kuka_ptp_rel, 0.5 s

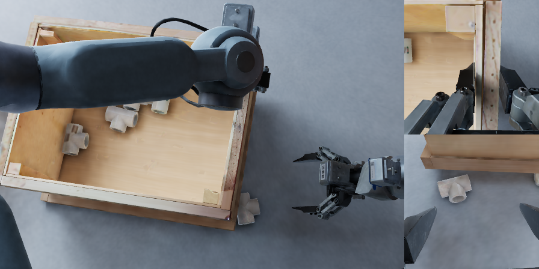R joints -65 51 2 84 -3 5 -58, 306 -116 114, 4 72 -69, 100 -6 0, 89. L joints 156 66 -95 -97 -150 13 -51, 463 -14 273, 22 -16 -96, -15 -98 13, 20. Camera 131 63 1330, 22 0 -98, 0 -100 0

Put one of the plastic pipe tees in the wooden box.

R: GRIP(88.3)
L: PTP_REL {A1 -3.21, A2 -9.82, A3 -1.17, A4 -4.21, A5 0.16, A6 5.76, A7 5.92}
L: GRIP(0.0)
